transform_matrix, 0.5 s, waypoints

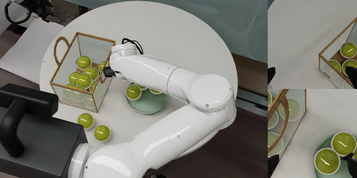R 460 -78 192, 43 18 -89, 40 -92 0, 88. L 582 239 307, 42 -42 -81, -71 -70 0, 87. Camera -200 -302 1165, 52 14 -84, 27 -96 1
right matrix: 0.810 0.402 0.426 0.460 0.357 -0.916 0.185 -0.078 0.464 0.002 -0.886 0.192; gripper: 0.088
left matrix: 0.567 -0.711 0.416 0.582 -0.577 -0.703 -0.416 0.239 0.588 -0.004 -0.809 0.307; gripper: 0.087

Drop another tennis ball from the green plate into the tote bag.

right matrix: 0.850 0.358 0.386 0.459 0.326 -0.934 0.148 -0.123 0.413 0.000 -0.911 0.086
left matrix: 0.567 -0.711 0.416 0.582 -0.576 -0.703 -0.417 0.239 0.589 -0.004 -0.808 0.307; gripper: 0.088
